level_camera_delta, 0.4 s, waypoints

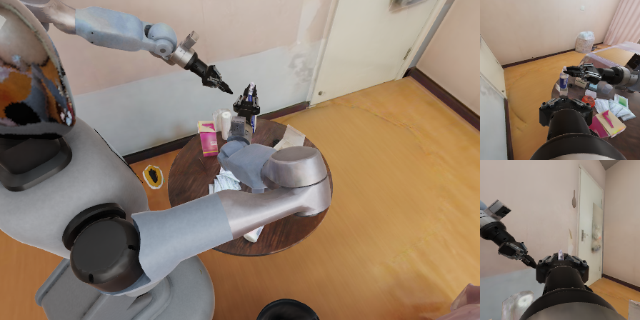R 38 645 805, 20 -11 97, 98 0 -21, 18. L -39 691 831, 75 65 -14, -18 -1 -98, 0. Camera 870, -1 80 60, 100 1 0

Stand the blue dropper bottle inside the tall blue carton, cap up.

R498541501500500500482 L500500500500500500500
